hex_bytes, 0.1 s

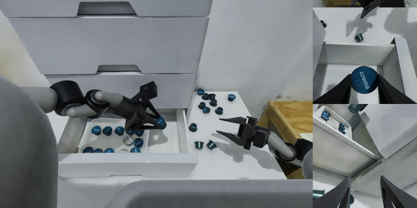R 223 431 314, -94 4 34, 20 -73 65, 40. L 3 380 294, 82 58 1, 1 -1 -100, 36. Base. Camera 589, 0 72 70, 100 0 0

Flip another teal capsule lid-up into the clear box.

7A77FE8198447A585F8027A18147BD7D5777803A23800800800
